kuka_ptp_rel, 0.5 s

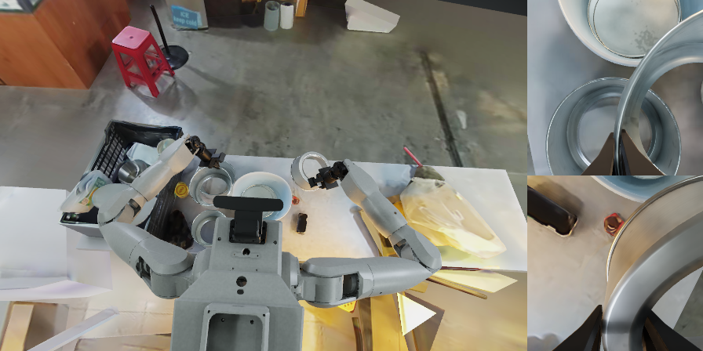R joints -30 -68 41 110 8 -6 73, 503 -296 243, 10 30 -95, 90 39 22, 30. L joints 47 53 -56 -91 5 13 78, 577 210 224, -8 -47 -88, -97 24 -4, 5. Camera -128 -48 1467, 47 2 -88, 5 -100 1

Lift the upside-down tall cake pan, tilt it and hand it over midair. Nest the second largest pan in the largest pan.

R: PTP_REL {A1 1.25, A2 0.97, A3 -2.09, A4 -0.59, A5 -6.95, A6 2.53, A7 -2.02}
R: GRIP(0.0)
L: PTP_REL {A1 6.17, A2 -8.29, A3 -2.64, A4 16.59, A5 -2.96, A6 -5.18, A7 5.89}
L: GRIP(0.0)
